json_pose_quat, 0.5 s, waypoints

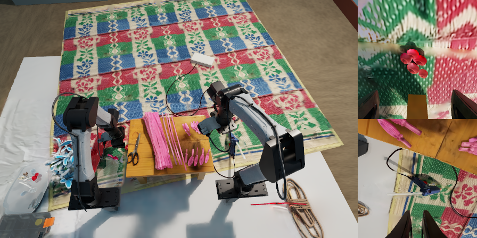R 214 -233 405, -1 0 -100, 94 35 -1, 13. L 339 264 91, 0 -12 -99, 100 7 -1, 67. Camera -174 -44 1186, 51 -2 -86, -7 -100 -1
{"right": {"position": [0.214, -0.233, 0.405], "rotation": [0.004, -0.570, -0.822, 0.005], "gripper": 0.013}, "left": {"position": [0.339, 0.264, 0.091], "rotation": [0.040, 0.679, 0.732, -0.042], "gripper": 0.067}}

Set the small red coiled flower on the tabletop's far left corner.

{"right": {"rotation": [0.004, -0.570, -0.822, 0.004], "gripper": 0.012}, "left": {"position": [0.339, 0.257, 0.080], "rotation": [0.050, 0.678, 0.732, -0.051], "gripper": 0.068}}
